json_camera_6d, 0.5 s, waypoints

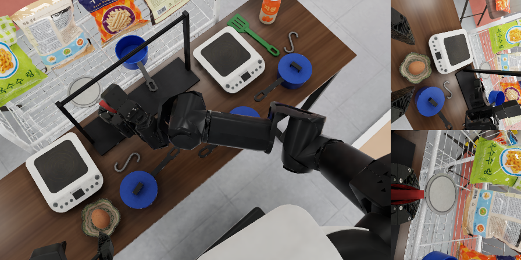R -257 -70 1076, -62 -29 73, 63 -74 24, 16. L -239 228 802, -17 -38 91, 97 -25 8, 72. Camera 1040, 0 -32 -95
{"right": {"position": [-0.257, -0.070, 1.076], "rotation": [-0.467, -0.607, -0.643, 0.630, -0.739, 0.240], "gripper": 0.016}, "left": {"position": [-0.239, 0.228, 0.802], "rotation": [-0.197, -0.892, -0.407, 0.965, -0.248, 0.078], "gripper": 0.072}}

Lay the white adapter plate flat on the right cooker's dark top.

{"right": {"position": [-0.252, -0.067, 1.065], "rotation": [-0.468, -0.608, -0.642, 0.631, -0.738, 0.239], "gripper": 0.000}, "left": {"position": [-0.232, 0.219, 0.811], "rotation": [-0.175, -0.898, -0.404, 0.971, -0.225, 0.079], "gripper": 0.078}}
